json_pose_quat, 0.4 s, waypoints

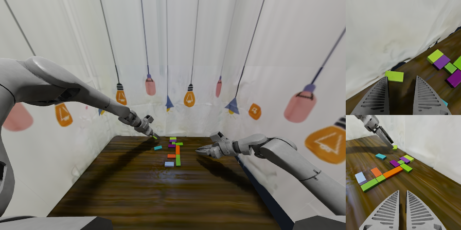R 363 -149 69, 51 57 -64, 75 -66 0, 15. L 543 169 45, 47 -33 -82, -57 -82 1, 67. Base. Camera -122 25 585, 89 0 -45, 0 -100 0
{"right": {"position": [0.363, -0.149, 0.069], "rotation": [0.172, -0.826, -0.372, -0.386], "gripper": 0.015}, "left": {"position": [0.543, 0.169, 0.045], "rotation": [0.094, 0.910, -0.286, 0.287], "gripper": 0.067}, "base": [0.000, 0.000, 0.000]}

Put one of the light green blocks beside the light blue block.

{"right": {"rotation": [0.171, -0.827, -0.372, -0.386], "gripper": 0.016}, "left": {"position": [0.567, 0.182, 0.039], "rotation": [0.101, 0.901, -0.313, 0.284], "gripper": 0.068}}
